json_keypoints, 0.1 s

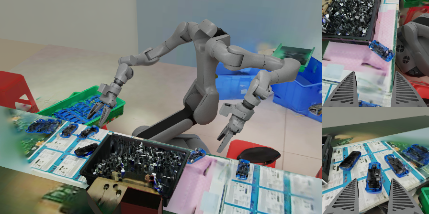R 688 33 76, 68 39 -62, 48 -88 -3, 90. L 159 507 129, 45 -7 -89, -48 -86 -18, 105. Camera 837 1549 1178, -28 -78 -56, -94 34 0
{"right": {"points": [607.4, -13.5, 150.5, 662.1, 81.9, 77.3, 714.9, -15.0, 73.7]}, "left": {"points": [105.1, 515.4, 236.3, 128.8, 453.3, 118.5, 189.1, 560.7, 140.4]}}

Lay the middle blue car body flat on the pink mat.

{"right": {"points": [615.9, -8.5, 141.7, 670.4, 86.8, 68.2, 723.4, -10.1, 64.9]}, "left": {"points": [107.2, 510.0, 234.3, 132.5, 448.2, 116.5, 190.1, 557.4, 138.4]}}
